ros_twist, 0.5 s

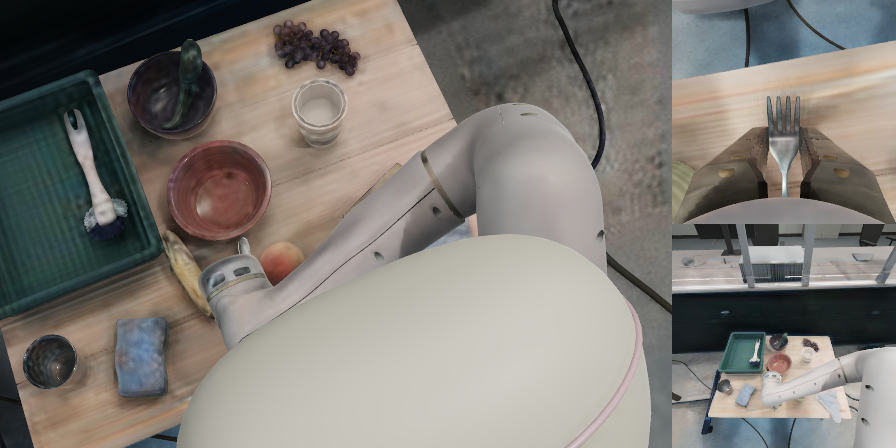R 354 47 34, 2 0 -100, 19 98 0, 26. Camera 122 33 1277, 27 -12 -96, -41 -91 0

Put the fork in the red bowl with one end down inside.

twist: {linear: {x: -0.030, y: 0.023, z: 0.041}, angular: {x: 0.00, y: -0.01, z: 0.04}}
gripper: {position: 0.000}
